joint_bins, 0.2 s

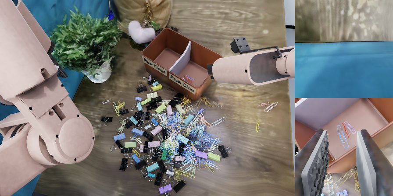R joints -32 96 45 -65 39 72 22, 576 61 145, 40 49 -77, 49 -83 -27, 19. L joints -143 -102 -116 98 -137 138 133, 423 412 211, 0 -1 -100, -100 1 0, 82. Camera 267 121 592, 40 18 -90, 21 -97 -11

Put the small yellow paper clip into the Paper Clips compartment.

129 128 127 129 128 131 132 59 128 128 128 128 128 128 128 254
